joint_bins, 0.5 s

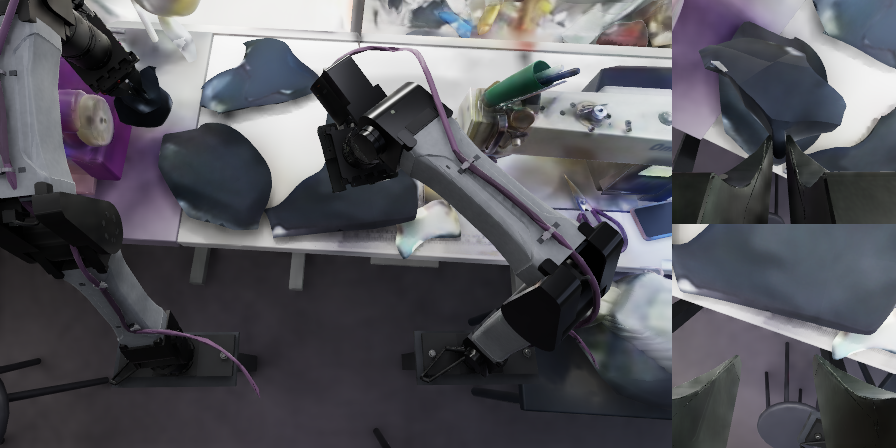R joints 41 98 95 -66 5 24, 273 -44 187, 33 17 -93, 28 -96 -7, 54. L joints 7 114 131 -84 0 -32, 412 314 250, 39 6 -92, 59 -78 20, 9. Camera -26 -10 818, 33 -1 -94, -1 -100 0

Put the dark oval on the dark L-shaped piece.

151 168 157 136 127 141 144 130 130 132 128 130 131 0
